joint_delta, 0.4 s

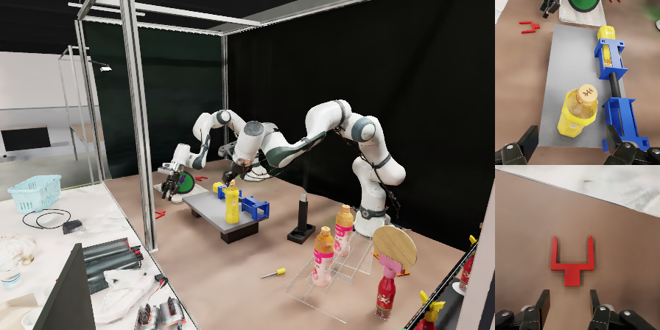R joints -14 47 26 -96 -40 166 14, 774 -354 82, 46 18 -87, 36 -93 0, 48. L joints -2 29 -14 -77 -33 103 79, 652 232 337, -16 -61 -78, -98 -2 21, 78. Camera 1284 1222 755, -56 -78 -28, -82 58 0

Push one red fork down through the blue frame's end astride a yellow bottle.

R500500500500500500500501 L593527451396317518734510
